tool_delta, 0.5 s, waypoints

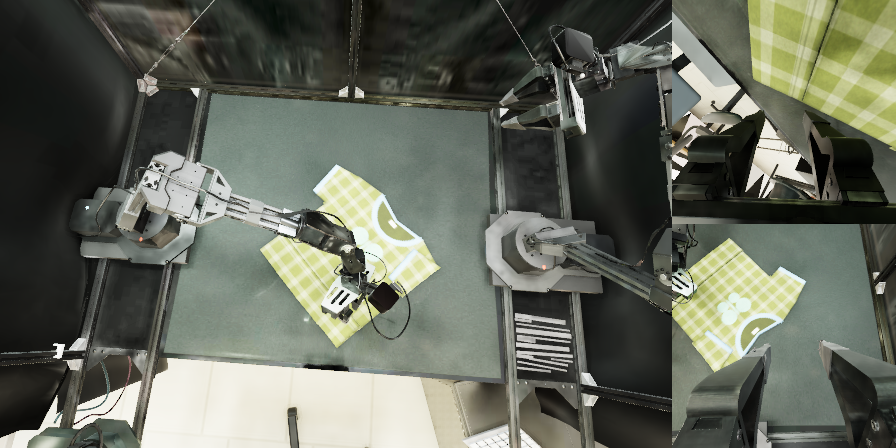R 304 576 373, -73 68 5, 7 0 100, 36. L 40 900 48, 11 79 -60, 60 44 68, 35. Camera 968, 1 96 28, 100 -1 0

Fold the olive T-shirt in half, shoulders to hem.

R501461502500500500501 L541478407479496502501
